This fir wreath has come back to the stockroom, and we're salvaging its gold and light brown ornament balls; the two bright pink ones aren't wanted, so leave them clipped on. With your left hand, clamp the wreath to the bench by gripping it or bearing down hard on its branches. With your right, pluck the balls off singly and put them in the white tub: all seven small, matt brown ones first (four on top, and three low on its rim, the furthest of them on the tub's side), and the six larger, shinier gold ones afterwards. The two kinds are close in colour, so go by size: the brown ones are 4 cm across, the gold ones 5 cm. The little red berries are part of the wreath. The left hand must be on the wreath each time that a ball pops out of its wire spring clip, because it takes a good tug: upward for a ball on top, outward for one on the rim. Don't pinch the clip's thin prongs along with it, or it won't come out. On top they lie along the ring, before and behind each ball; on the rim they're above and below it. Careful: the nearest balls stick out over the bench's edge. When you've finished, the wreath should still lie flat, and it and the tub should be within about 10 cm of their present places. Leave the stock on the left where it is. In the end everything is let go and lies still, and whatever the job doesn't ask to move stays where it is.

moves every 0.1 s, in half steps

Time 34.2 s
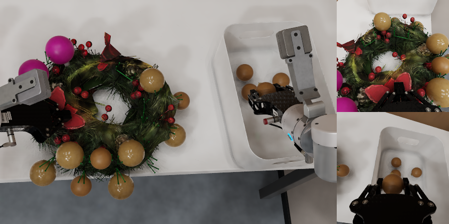C567 R580678340499576565404519477038e613627223 L489692324577557528533503406001e427635228

R554502568497520492490 L475546483491496508506
R532500544500512494490 L476546482491496508506
R514498520 L476548482491498508506
R506500506 L476548482491498508505
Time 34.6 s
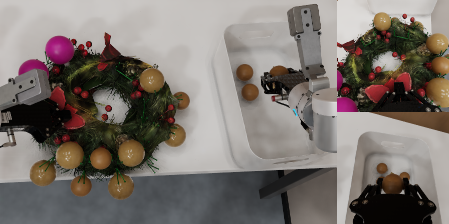C567 R586678348507576565404522484038e608626229 L489692324577557528533503406001e427635228

L476546482491498508506
L476546482491496508506
L475546483491496508505
L475548480491498508506
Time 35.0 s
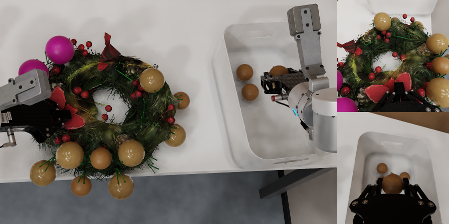C567 R586678348507576565404522484038e608626229 L489692324577557529533503406001e426635228

L476546482491498508506
L476546482491498508505
R507516504 L476546482491498508505
R513534507 L476546482491496508506
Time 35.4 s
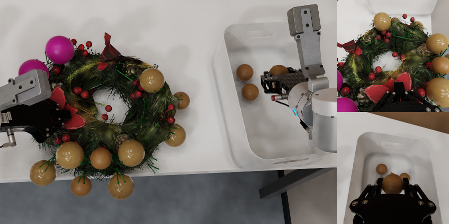C567 R586680349506576565404522484038e608626229 L489692324577557529533503406001e426635228

R525560509497502500490 L475546483491496508506
R531578511 L476548482490498507505
R535588510 L476546482490498507505
R534588511 L475546483490496510506
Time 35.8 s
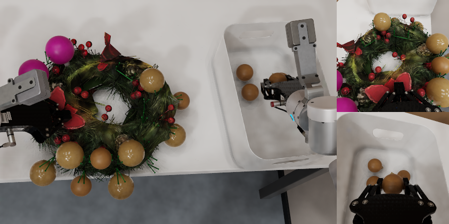C567 R592695352506576565404522484038e604628231 L489692324577557529533503406001e427635228

R531580509 L476546482490496510506
R528568509 L476546482491498508505
R520544506497500500490 L475546480491498508505
R514530503 L476546482491498508506
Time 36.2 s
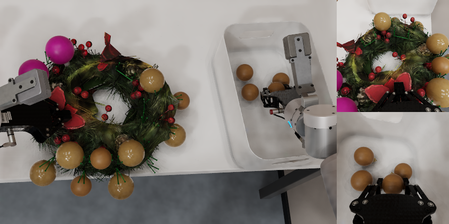C567 R597707353506577564404521484038e599630234 L489692324577557529533503406001e426635228

R506512503500502500514 L475548483491498508506
R503504500499502499513 L476548482491498508506
R497500500500500500511 L476546482491496508505
L476546482491496508505
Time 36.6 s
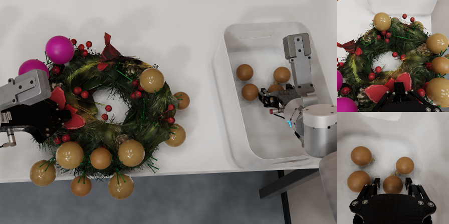C567 R597708354507577564404522485049e598630235 L489692324577557529533503406001e426635228

L476546482491498508506
L476546482490498507506
L476546482490498507506
R500478497500502503500 L475546483491496508505
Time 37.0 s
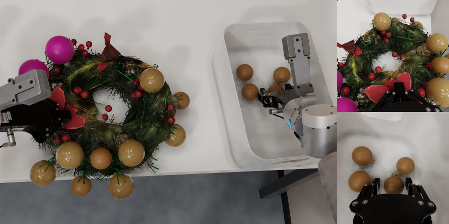C567 R597707353507577564404522485049e599630234 L489692324577557528533503405001e427635228

R496454496503504506500 L475546483491496508505
R487412493508506509500 L476548482491496508506
R479384487510508513500 L476546482490496510506
R455382474511506514509 L476546482490498510505
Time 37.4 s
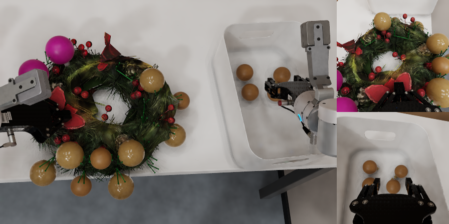C567 R594689351506574567402515491051e606629228 L489692324577557529533503406001e426635228

R434394459513506516509 L476546482491498508506
R405438439511506514506e511546446 L476546482491498508506
R393472429511508514500e493562448 L476546482491498508505
R377502419508506517500 L476546482491498508506
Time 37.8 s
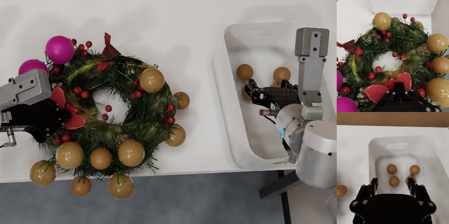C567 R576677339504568573400506499058e609637219 L489692324577557529533503406001e426635228

R379508421510506516500 L476546482491498508506
R379508421510506516500 L476546482491498508505
R377510419508506517500 L476546482491498508505
R379508421508506517500 L476546482491498508506
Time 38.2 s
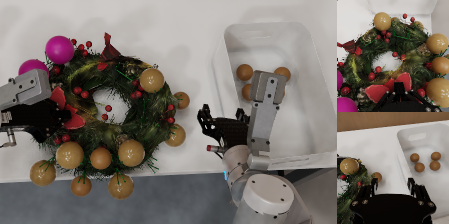C567 R554677324502562578400495506058e602648211 L489692324577557529533503406001e426635228

R379508421510506516500e439560459 L476546482491498508506
R376508418510506516500e431560456 L476546482491498508506
R374512416507506518500 L476546482491498508506
R376510418508506517500 L476546482491498508505
